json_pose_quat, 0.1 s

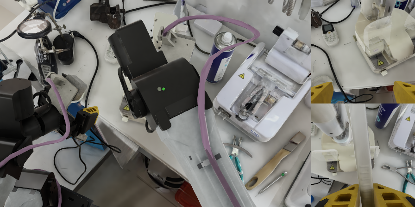R 292 32 294, 52 4 -86, 12 -99 3, 13. L 229 221 175, 78 -24 -58, -29 -96 0, 66. Camera 46 -47 831, 35 15 -92, 41 -91 0
{"right": {"position": [0.292, 0.032, 0.294], "rotation": [0.003, -0.961, -0.059, -0.268], "gripper": 0.013}, "left": {"position": [0.229, 0.221, 0.175], "rotation": [0.068, 0.878, -0.130, 0.456], "gripper": 0.066}}

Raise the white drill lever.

{"right": {"position": [0.288, 0.036, 0.296], "rotation": [0.012, -0.962, -0.063, -0.267], "gripper": 0.036}, "left": {"rotation": [0.068, 0.877, -0.131, 0.456]}}
